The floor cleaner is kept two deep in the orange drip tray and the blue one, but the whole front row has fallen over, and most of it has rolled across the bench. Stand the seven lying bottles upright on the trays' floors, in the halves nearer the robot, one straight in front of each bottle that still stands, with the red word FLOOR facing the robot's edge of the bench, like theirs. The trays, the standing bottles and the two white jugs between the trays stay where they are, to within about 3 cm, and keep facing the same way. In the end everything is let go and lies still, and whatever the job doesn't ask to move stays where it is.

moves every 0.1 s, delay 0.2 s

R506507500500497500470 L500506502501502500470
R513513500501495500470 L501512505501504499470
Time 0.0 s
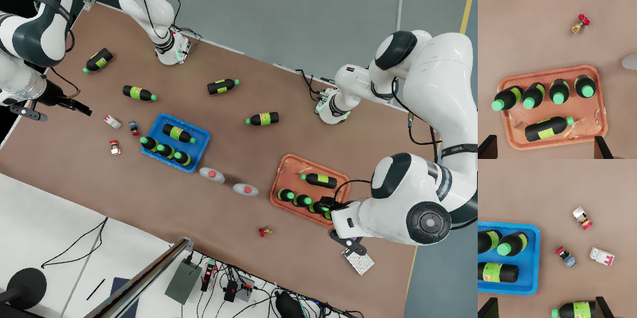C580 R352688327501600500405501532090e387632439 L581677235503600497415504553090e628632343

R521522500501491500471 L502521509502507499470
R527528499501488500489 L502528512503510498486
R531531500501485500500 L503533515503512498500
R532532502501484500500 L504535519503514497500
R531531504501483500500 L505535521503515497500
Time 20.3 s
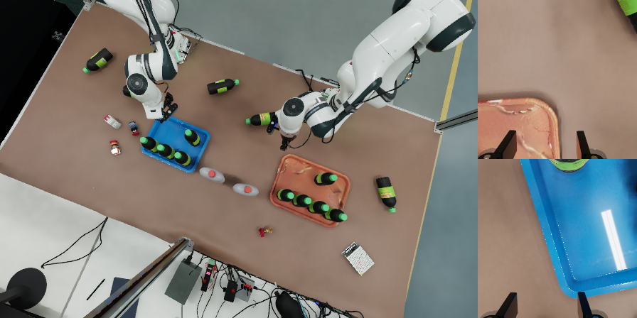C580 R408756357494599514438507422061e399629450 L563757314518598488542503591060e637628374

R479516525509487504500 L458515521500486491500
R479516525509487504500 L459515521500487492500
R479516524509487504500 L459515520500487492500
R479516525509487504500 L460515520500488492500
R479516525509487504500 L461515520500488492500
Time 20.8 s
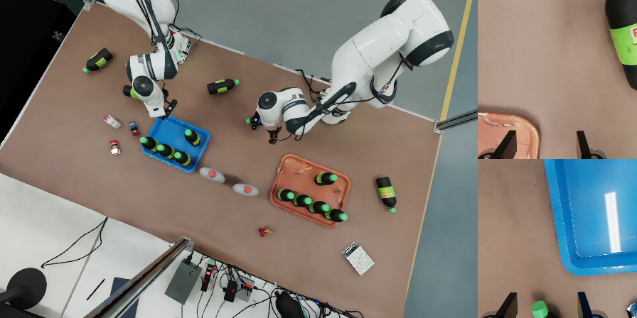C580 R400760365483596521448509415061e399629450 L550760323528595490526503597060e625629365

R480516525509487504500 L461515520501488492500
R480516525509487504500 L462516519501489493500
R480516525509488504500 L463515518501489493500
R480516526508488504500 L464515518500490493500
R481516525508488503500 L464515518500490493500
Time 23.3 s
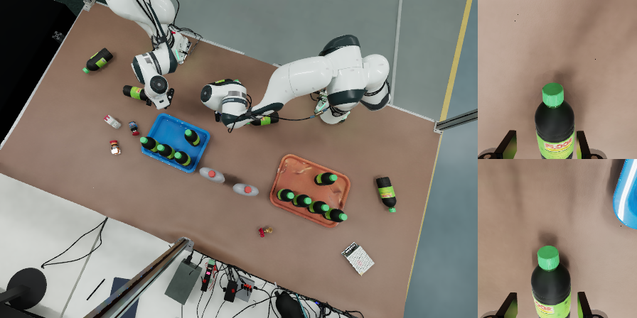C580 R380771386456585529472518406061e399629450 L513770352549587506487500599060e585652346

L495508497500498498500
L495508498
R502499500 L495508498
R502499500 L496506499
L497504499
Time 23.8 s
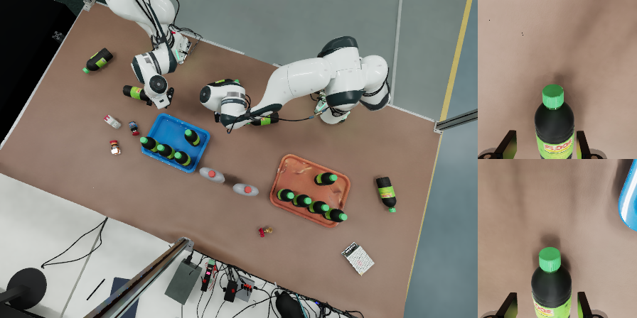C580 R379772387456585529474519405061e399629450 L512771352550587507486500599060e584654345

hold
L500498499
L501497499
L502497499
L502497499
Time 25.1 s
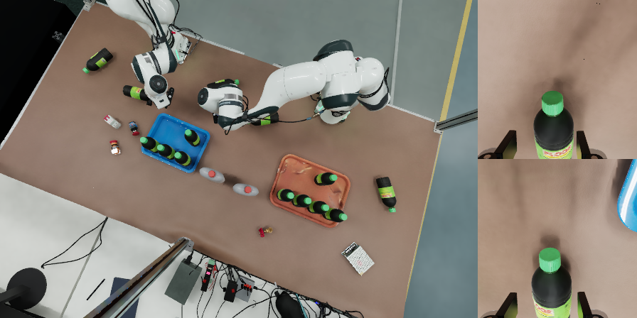C580 R380771387457585529473519405061e399629451 L511773352551586507485501599060e582656344

L503499500
L503500500
L503501500
L502501500
hold
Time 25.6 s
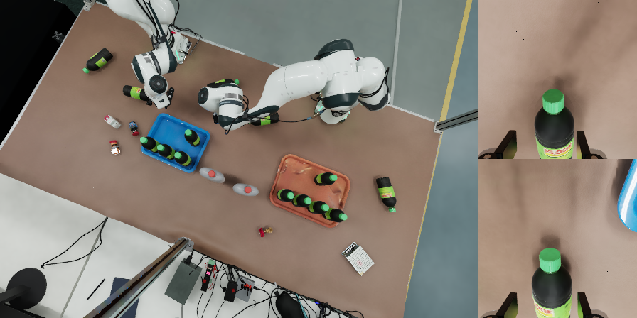C580 R380771387457585529473519405061e399629451 L511772352551586507485501599060e582656345

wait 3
R501508501 L498510500
R502517503 L498518501
R502530505 L499531502
R502541505 L500541503
R498548505 L502547504
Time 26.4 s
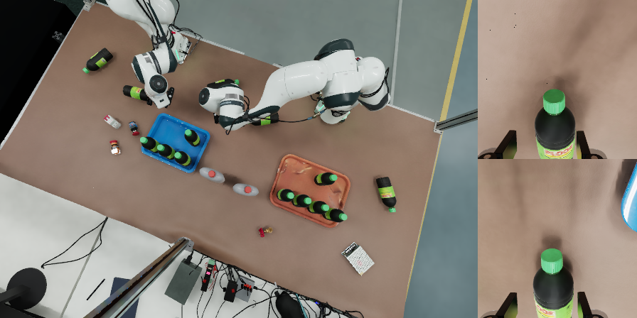C580 R380773388457585529474519406061e399630450 L512773352550586507485501599060e582656345

R494551505 L503550506
R491546504 L504545506
R488541503 L504538506
R487533501 L503529505
R488527499 L501523504
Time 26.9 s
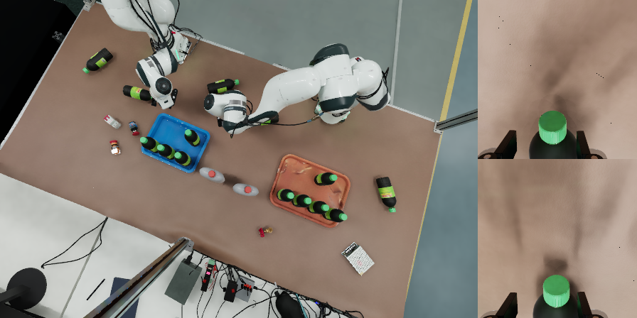C580 R380785392457585529474520405061e397631441 L515787352550586507485500599060e580659343

R490520497 L499516503
R493515496 L497512503
R494511495 L495510503
R495510494 L495509503
R495510494 L495509503
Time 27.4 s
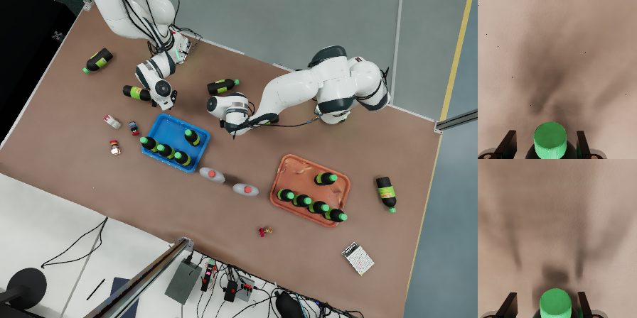C580 R378790393457585531474521406061e394633435 L518791353551586507485500599060e580660342

R495510494 L495509503
R495509495 L495507503
R497508497 L495505501
R498505496500500500460 L495502500500499500460
R500502496500500500460 L496499499500499500460
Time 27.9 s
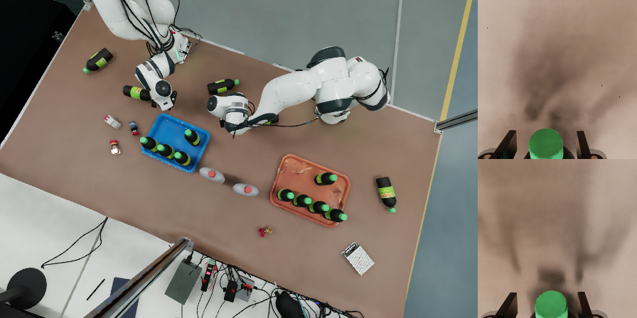C580 R377792393457585529474519405061e394634434 L517793354550586507486501599060e579661342

R500500497500500500460 L498498499500499500460
R500498499500500500460 L500498499500499499460
R500498500500500500470 L501498500500500499471
R500498500500500500470 L501498500500500499471
R500498500500500500470 L501498500500500499471
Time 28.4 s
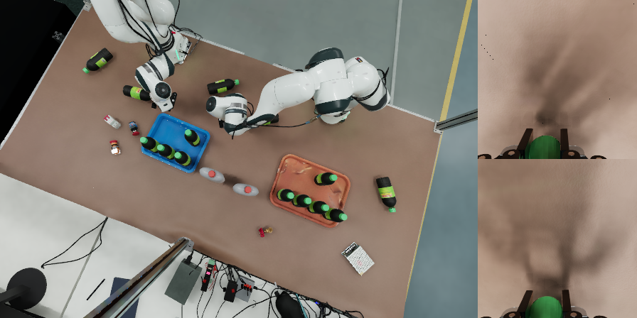C580 R377794392457585530473519406031e393635432 L516794353550586507485501599029e578662342

R500498500 L501498500
R500498500 L501498500
R500498500 L501498500
R500498500 L501498500
R499491499 L503489500
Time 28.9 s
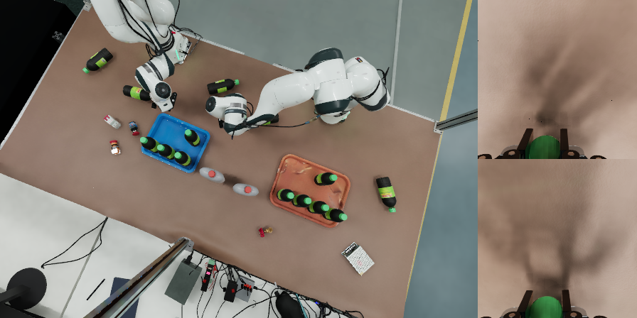C580 R377794392457585530473519406031e393635432 L516794353550586507485501599028e578662342

R499484498 L505480501
R498474497 L509468502
R497465497 L512456503
R494456498 L518448504
R494451500 L524444506
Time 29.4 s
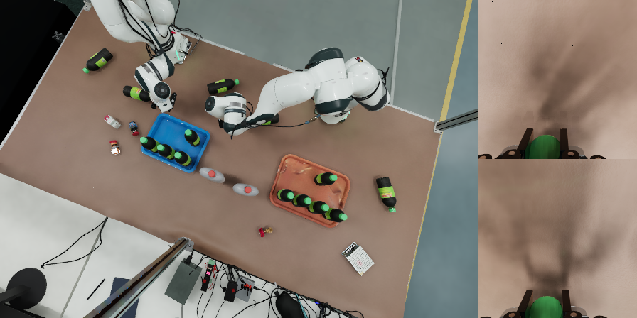C580 R377792391458586529473519406031e393634433 L516792353552585506485502599028e579661343

R494448501 L532445507
R494448502 L538448507
R495450504500499501490 L541451507
R496453505499499502490 L542453507503500501490
R497456506497499502490 L538457506503500503490
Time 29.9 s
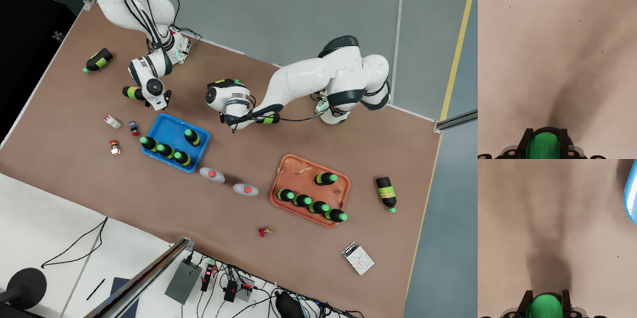C580 R374778388458586529473519406031e396630445 L520775354552586505484503599028e586652346

R498459507496499502490 L534460506502501505490
R500462509495499499490 L529465505501501508490
R501465511495499497490 L525470504500501510490
R502468512494499495490 L521474503500501512490
R501470512494499493490 L520477502500501513490
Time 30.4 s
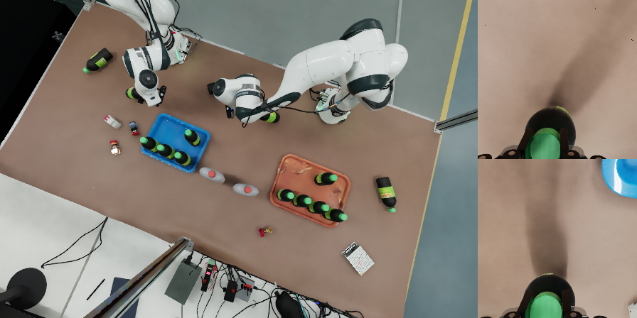C580 R371765386456587525472513405031e400629459 L528762355549587506484503599028e598641351

R502471511493499491490 L519477501500501513490
R504472510492499489490 L518477501499500513490
R505473509491499488490 L517477500499500514490
R506473507491499487490 L516477500499500514490
R507472506490499487490 L516476499498501514490
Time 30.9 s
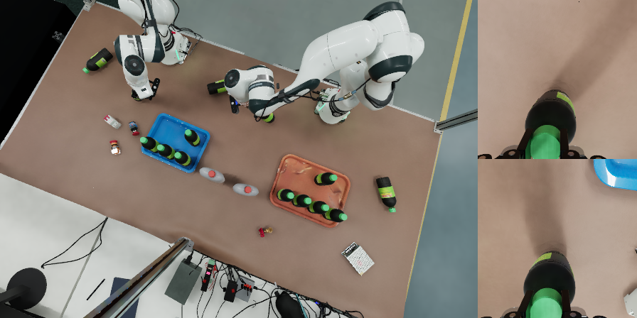C580 R370757387464591519472509404030e402629473 L530755357538592505484502599028e610634358

R507472505490499487490 L515476498498501514490
R508472505490499487490 L514477497498501513490
R509472505491499488490 L514478497498500513490
R510479506493498491490 L512484496498500510490
R511485506496498494490 L511490495499500507490
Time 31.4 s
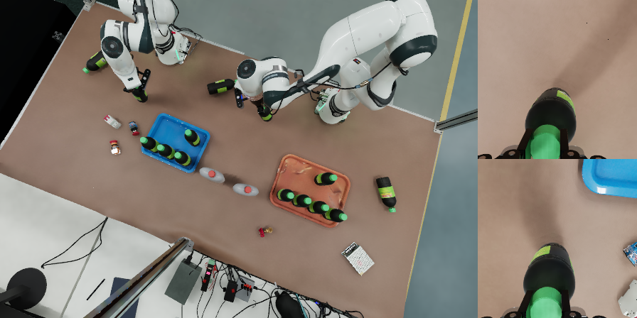C580 R369748387478597510471503404030e402632486 L532748358526597503484501599028e622629367

R511491506498498496490 L509494495500500505490
R511494506499498497490 L507497496500500505490
R511494505499498497490 L505498496501500505490
R510494504499498497490 L505497495501500505490
R508493503499498497490 L505496495500500504490
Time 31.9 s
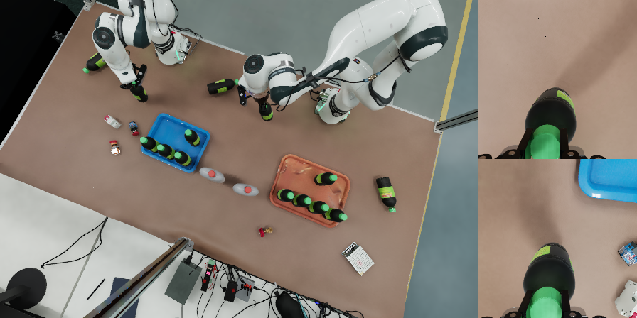C580 R369745387481598506472501404030e401633492 L533745358522598502484502599028e628628371

R505494503 L505495496
R502497502 L503495498
L501497501
hold
L498501502
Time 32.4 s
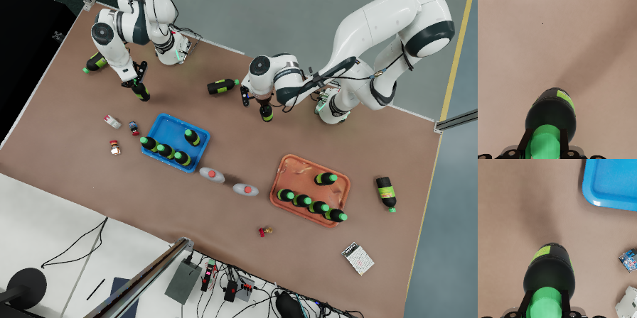C580 R371744388484599505474500404030e401635495 L535744356518598502484501599028e631628373

R500501498 L497502502
R500501498 L497502502
R499501498 L497502501
R499501498 L497502501
R499501498 L497502501
R499501498 L497502501
R504499493500502500490 L503499494
R508498487500504500490 L508495487500498500490
R514497480499507499490 L516490477500496501490
R518495473500510499490 L523485469500495502490
R522495468500512499490 L531481464499494503490
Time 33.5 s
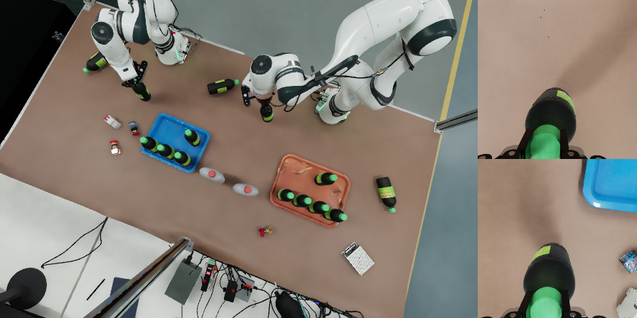C580 R372744388485599504473500404030e401635495 L535744355518598502483501599028e633628374

R524495465500513499490 L536477463498493503490
R525496464501513499490 L540476464497492503490
R525496464501514499490 L541477465497492504490
R525496465501515499490 L541479466497492504490
R525496466501515498490 L541482466497492504490
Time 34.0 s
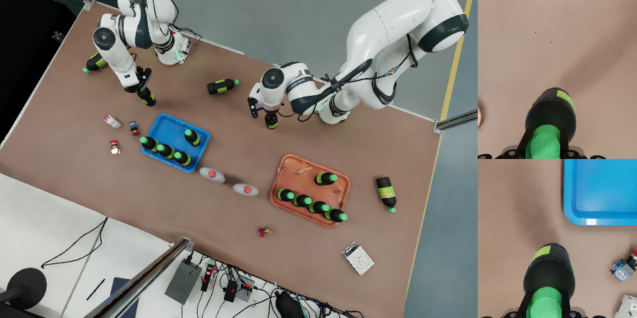C580 R380741379489599504460499408030e400632488 L542740342514599504475500597028e638628377

R525496467501516498490 L540484466497492504490
R525496467501516498490 L540486466497492504490
R525496468501516498490 L539487466497492504490
R526496468501516498490 L538489465497492504490
R526496468500517498490 L538490464497492504490
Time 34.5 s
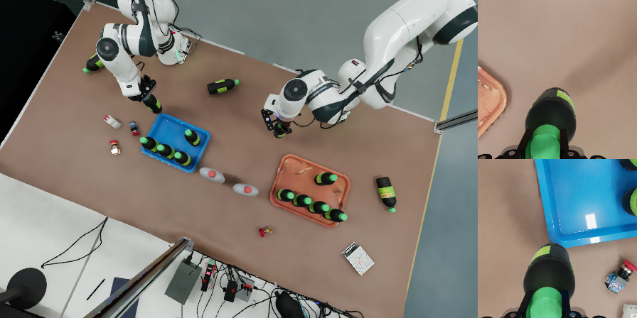C580 R389740368493600503445499416030e400629477 L554735328509600503465501594028e647629383

R527497468500517498490 L537492463496492504490
R527497468500517498490 L537494462495492504490
R527498468500517498490 L537495461494492503490
R527498467500517498490 L538497461494492502490
R527498467500516499490 L538498460494492502490
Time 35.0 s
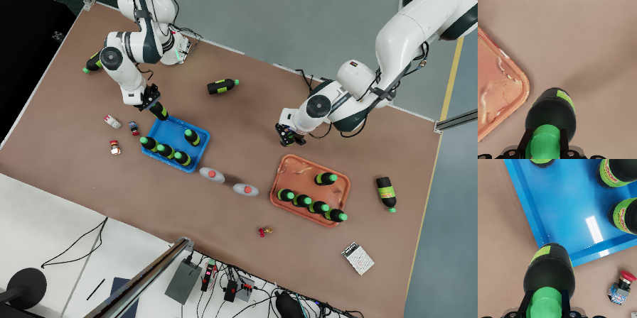C580 R398738357496600502431499428030e400628468 L565733315504600504454499589028e651630386

R527499466501516499490 L538500460494493502490
R528499466501516499490 L538501461494493502490
R528500466501516499490 L538503462494493502490
R527500467502516499490 L537504462494493501490
R526505469502515499490 L536506463494493500490
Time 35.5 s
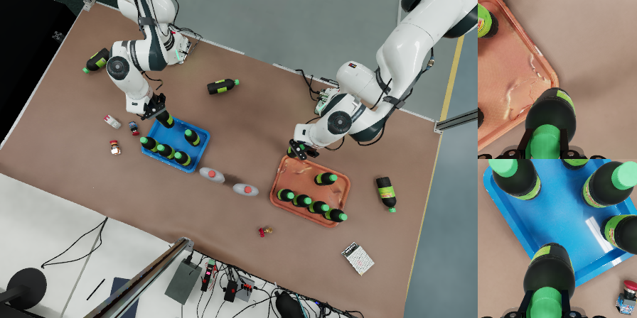C580 R407737346498600500419499442030e399629458 L576735301500600501444499583028e651630387

R524511471502515500490 L535507463495493500490
R518521477502514500490 L534510462496494499490
R513528481502513501490 L533513461497494498490
R508531485501512501490 L531519461498494498490
R504530488500510502490 L528522463499495497490
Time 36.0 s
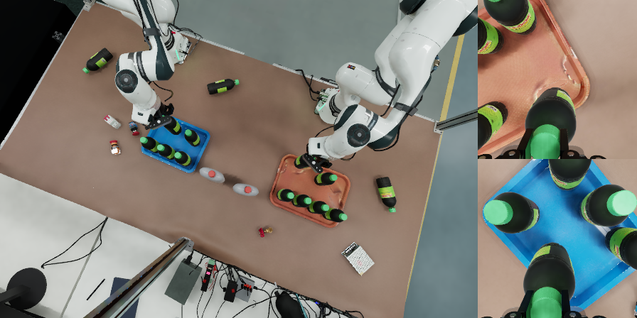C580 R415739338500600502410501457030e399630448 L587737288497600497436500577028e650630386

R502522490500507502490 L520519471499497497490
R501518492500505503490 L516520477499498497490
R500515494499504503490 L512519480499498497490
R499512494499503503490 L510516483499499497490
R499513495499502503490 L509516486499499497490
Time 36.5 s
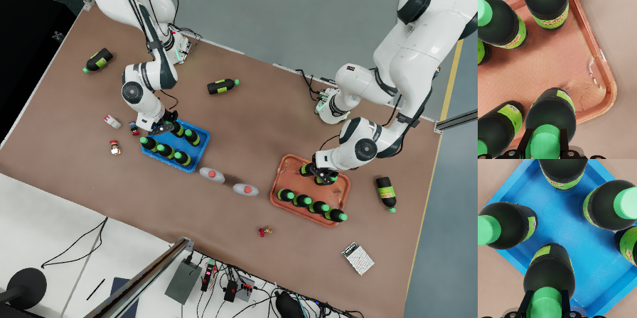C580 R417748336502600504406503465030e398632441 L595745279497600496430500572028e646628380

R499513496499502504490 L508515488
R498513496499502504490 L507514490
R499513497499501504490 L507512491
R499512497499501503490 L507512493498501498490
R499511498499501503490 L507510494498501498490
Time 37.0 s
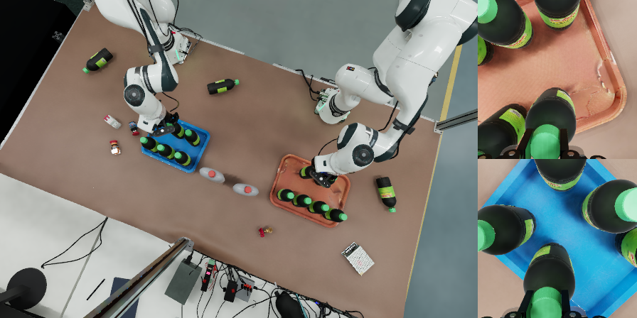C580 R417751335502600504406503466030e398632439 L596750276497600497429500570028e644628374

R499511498499501503490 L507510495498501498490
R498511499499501503490 L507511496499501497490
R498510499498501504490 L506508496499501497490
R498508499498501504490 L506506496499501497490
R498507500499501504490 L506505495499501498490
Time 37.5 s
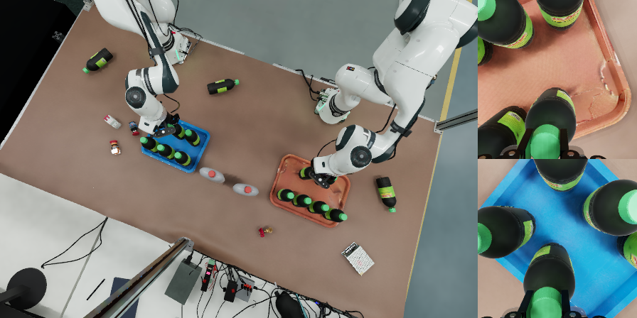C580 R417753334502600504406503466030e398633437 L596753276497600497429500570028e643627372

R499506500499501503490 L506505495499501498490
R499505500499501503490 L506505495499501498490
R499505500499501503490 L506505496499501498490
R499505500499501503490 L504505498
R500504500 L504505499
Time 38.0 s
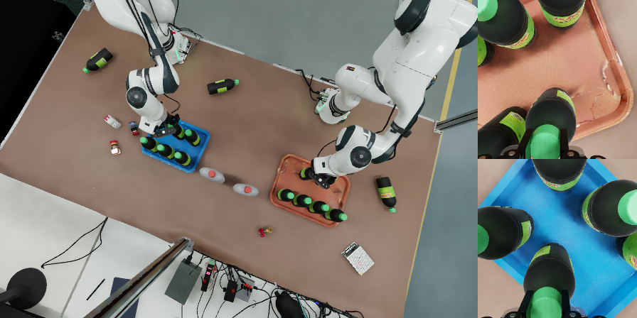C580 R417754334501600503406502466030e398633437 L597753275498600496429501570028e643627372

R499503500 L503505499
R498503500 L503505500
R497503500 L502505501
R497503500 L502505501
R497503500 L502505501
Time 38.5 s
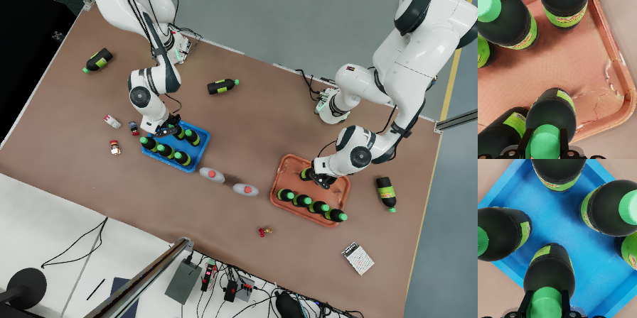C580 R417754334499600502406500467030e398633437 L598754274498600495430502571028e643627371

R498503500 L501505501
R498503500500500500531 L501504501500500499532
R498503501500500500531 L501504501500500499532
R498503501500500500531 L501504501501500499532
R498503502501501500522 L500504502501499499524
R499501502501501499509 L499502502501499500512
L498498502
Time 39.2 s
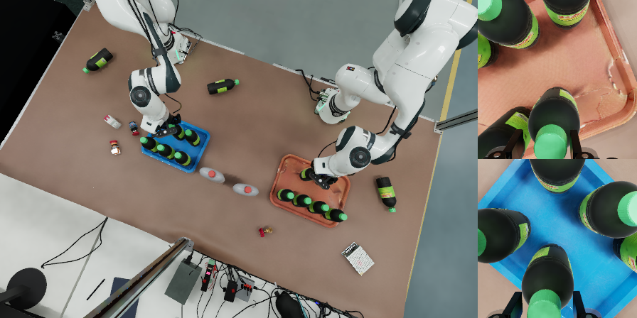C580 R417755334499600501406499467056e398633437 L598755274499600495430503571054e642627371

L498496501
L498496501
L498496501
L498496501
L498496501
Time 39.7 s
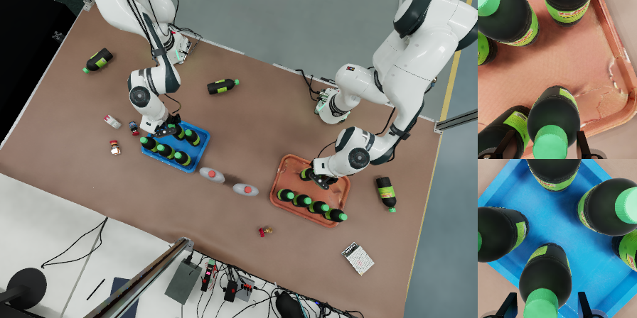C580 R416755334499600502405499467061e398633437 L599756274500600496430503571060e642627370

L498497502
R501489501 L498489503
R501480501501502499500 L498482503
R495468505501510499500 L497472507500501500500
R490457508500517500500 L496465511
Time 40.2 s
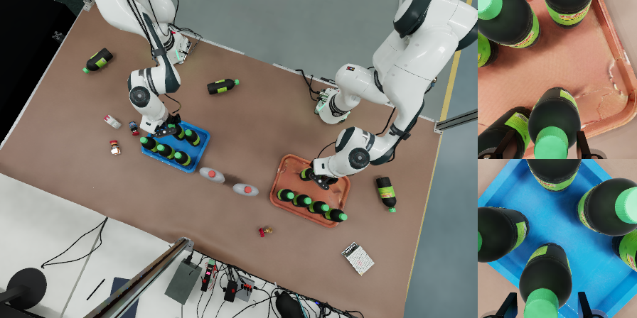C580 R416755334499600502405499468061e398633437 L598755274499600496429503571060e642627370

R479460516499523500500 L491466519500502500500
R471467523499526500500 L487469526500503501500
R465481529499528500500 L483480533500503501500
R462494534499528500500 L480490537500503501500
R463501535499528500500 L479500540501503501500
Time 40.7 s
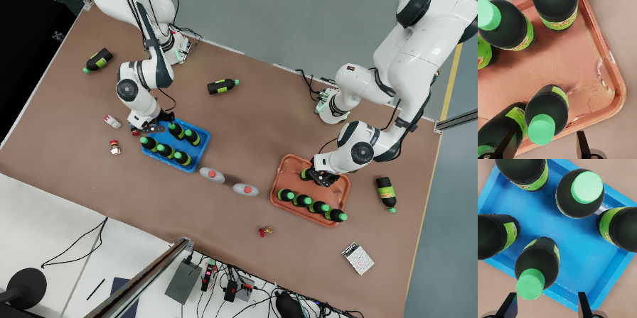C580 R411745336500600502401500490061e398631444 L595744277500600495431503572060e645628377

R465504534499528500500 L479507542501503502500
R467504531498529500500 L480509542501503502500
R468503529497529500500 L481510541501502502500
R469503528497529500500 L480509540500502502500
R469502528496529500500 L480508539500503503500
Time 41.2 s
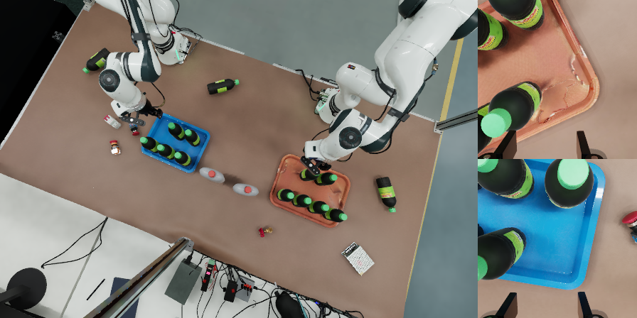C580 R396746346500600504403499526061e397629452 L586744289501600496435504575060e648629383

R470502528496529500500 L479508539500503503500
R470502527496528501500 L480508538500503503500
R470502527497528501500 L480509538499503503500
R471502526497528501500 L480509537499503503500
R471502525497529501500 L480509537499503503500
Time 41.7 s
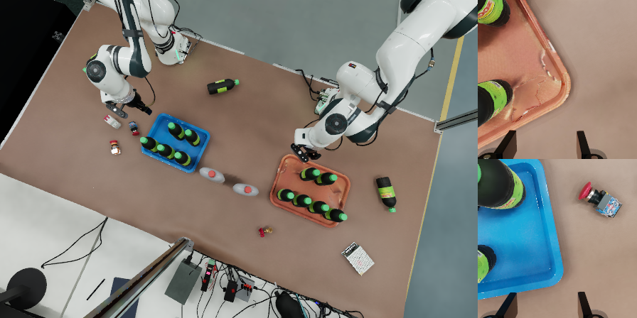C580 R383749355501600503419499559061e398628459 L578747302501600496438503578060e650630386

R471502525497529501500 L481509537500503503500
R472502525497529501500 L481508537500503503500
R472501524496529501500 L481508536500503502500
R472501524496529501500 L481508536500502502500
R472501524497528501500 L480509536500502502500
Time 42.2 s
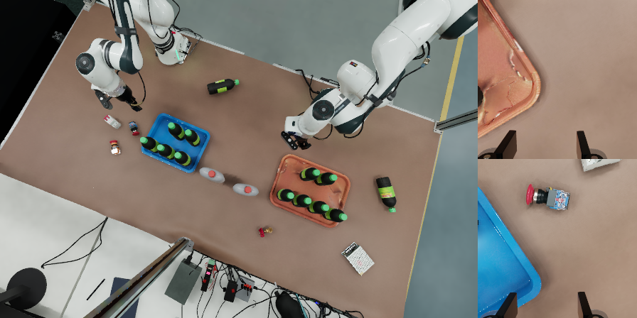C580 R371752363500600503445498584061e399628463 L569750315500600496442503581060e652630387

R473501524497528501500 L480510535500503503500
R473502523497529501500 L480511535500503503500
R473502522497529502500 L480512535501503502500
R473502523497529502500 L480513535501503502500
R473502523497528502500 L478514535502503501500
